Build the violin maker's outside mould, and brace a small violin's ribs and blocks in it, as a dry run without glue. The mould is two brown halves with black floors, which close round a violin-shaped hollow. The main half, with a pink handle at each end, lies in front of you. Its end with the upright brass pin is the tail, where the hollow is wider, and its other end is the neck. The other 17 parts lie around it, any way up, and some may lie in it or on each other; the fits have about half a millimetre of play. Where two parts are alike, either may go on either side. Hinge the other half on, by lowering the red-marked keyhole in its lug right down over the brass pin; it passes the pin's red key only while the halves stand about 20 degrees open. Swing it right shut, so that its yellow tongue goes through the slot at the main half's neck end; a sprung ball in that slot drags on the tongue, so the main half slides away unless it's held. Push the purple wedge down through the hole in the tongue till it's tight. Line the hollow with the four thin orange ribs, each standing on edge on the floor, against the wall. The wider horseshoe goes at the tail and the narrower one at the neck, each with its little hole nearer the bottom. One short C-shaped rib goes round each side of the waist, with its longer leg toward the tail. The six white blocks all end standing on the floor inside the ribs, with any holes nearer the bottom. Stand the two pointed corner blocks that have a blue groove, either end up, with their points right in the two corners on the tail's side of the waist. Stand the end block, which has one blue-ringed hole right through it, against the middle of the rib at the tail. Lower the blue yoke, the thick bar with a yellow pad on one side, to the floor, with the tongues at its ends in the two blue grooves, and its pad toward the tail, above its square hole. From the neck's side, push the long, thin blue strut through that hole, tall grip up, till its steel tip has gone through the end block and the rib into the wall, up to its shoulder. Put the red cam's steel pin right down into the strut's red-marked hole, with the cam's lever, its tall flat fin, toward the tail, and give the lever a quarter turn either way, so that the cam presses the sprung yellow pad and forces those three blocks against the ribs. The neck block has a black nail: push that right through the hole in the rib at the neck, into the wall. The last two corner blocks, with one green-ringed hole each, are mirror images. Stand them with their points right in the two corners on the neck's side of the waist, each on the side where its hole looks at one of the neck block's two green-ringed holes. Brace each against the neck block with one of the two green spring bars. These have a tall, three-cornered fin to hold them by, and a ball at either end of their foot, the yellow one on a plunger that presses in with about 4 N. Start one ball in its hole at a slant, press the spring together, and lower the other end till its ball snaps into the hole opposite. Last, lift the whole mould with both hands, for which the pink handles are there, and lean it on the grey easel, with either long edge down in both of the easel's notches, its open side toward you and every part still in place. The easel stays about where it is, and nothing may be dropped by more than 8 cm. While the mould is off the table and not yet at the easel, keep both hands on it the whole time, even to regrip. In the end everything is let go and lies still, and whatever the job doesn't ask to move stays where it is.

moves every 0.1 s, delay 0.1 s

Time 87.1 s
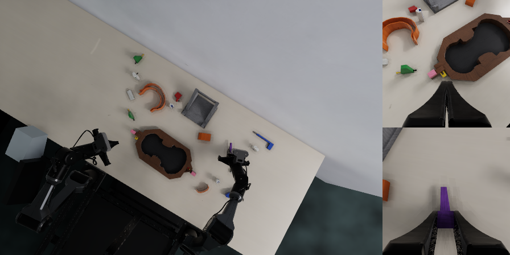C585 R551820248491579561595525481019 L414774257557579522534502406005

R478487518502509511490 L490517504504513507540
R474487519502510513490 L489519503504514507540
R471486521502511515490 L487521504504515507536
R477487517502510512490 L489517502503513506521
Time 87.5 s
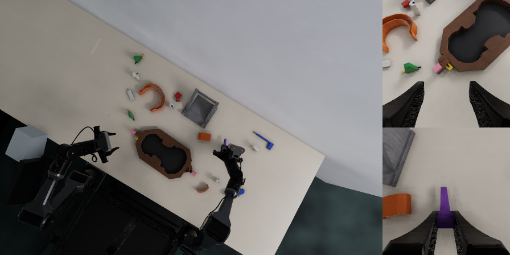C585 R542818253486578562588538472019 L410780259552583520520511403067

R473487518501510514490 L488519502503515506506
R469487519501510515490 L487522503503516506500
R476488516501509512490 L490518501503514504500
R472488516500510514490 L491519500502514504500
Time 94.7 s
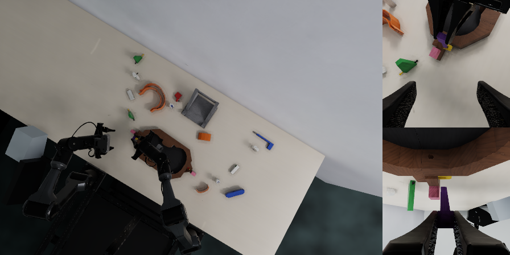C585 R425806262431553549442500418019 L403792261547587512487521403080

hold
hold
hold
hold
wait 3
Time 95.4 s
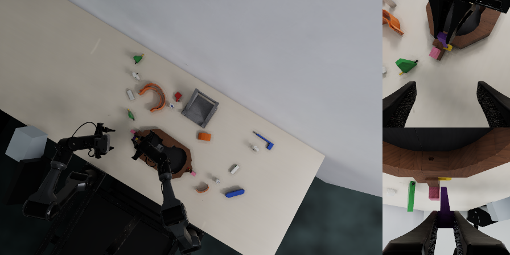C585 R425807262431553549442500418019 L403792261547587512487521403080

hold
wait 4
R498502499
R497505499
R497506499
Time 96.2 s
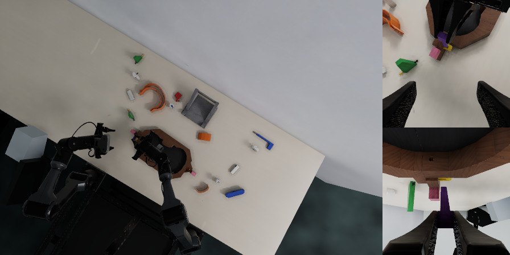C585 R425807262431553549443500418019 L403792261547587512487521403080

R497506499
R499505500
R501504502
R502503503
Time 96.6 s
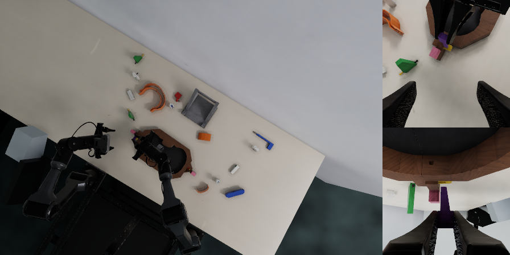C585 R425808262431553549443500418019 L403792261547587512487521403080

R502502504
R501501504
R500501504
R499501502
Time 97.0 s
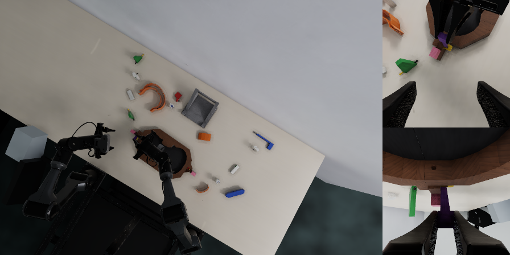C585 R426809263431553549442499418019 L403792261547587512487521403080

R499502502
R500501502
R500501502
R500500501
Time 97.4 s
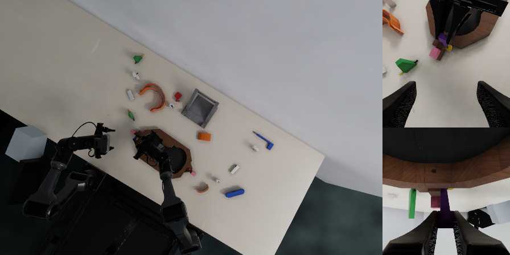C585 R426810263431554548443500418019 L403792261547587512487521403080

R501499501
R502500501
R502500500
R502500500
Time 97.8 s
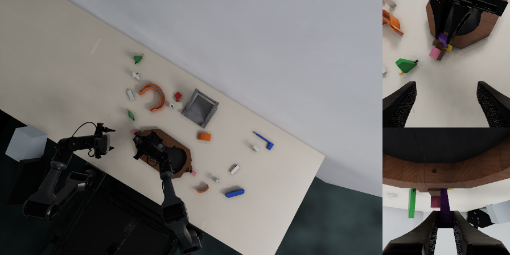C585 R426810263431553548443500418019 L403792261547587512487521403080

R503500499
R501501499499501498490
R499502499498500497490
R498503499497500496490
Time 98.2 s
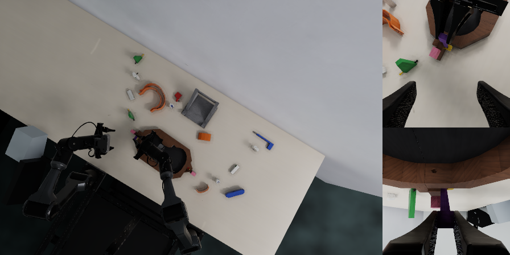C585 R426810263430553548443499418019 L403792261547587512487521403080

R497503500497500494490
R496504501497500493490
R496504502496501492490
R497506502496501492490
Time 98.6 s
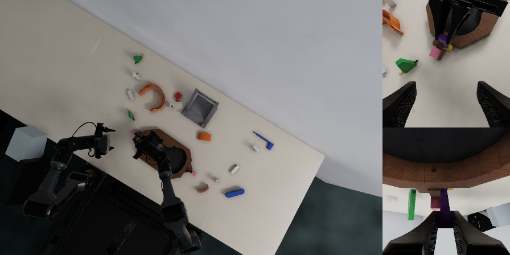C585 R426810263433558546443499418019 L403792261547587512487521403080

R497507503497501493490
R497509502498501495490
R497510502499501496490
R498509502
